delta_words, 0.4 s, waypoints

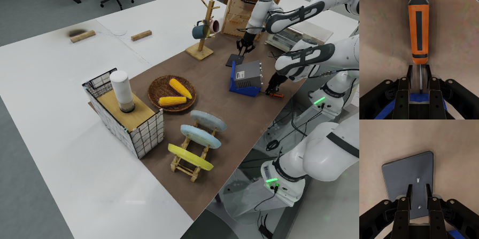R 507 690 1052, 0 100 0, 88 0 -47, 24. L 619 722 715, -4 100 2, -26 1 -97, 26. Camera 743, 6 83 55, 100 -8 0

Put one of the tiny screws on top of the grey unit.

R left 1 down 28 near 1 ccw 1 L left 9 up 65 near 12 tipaway 0 open 19
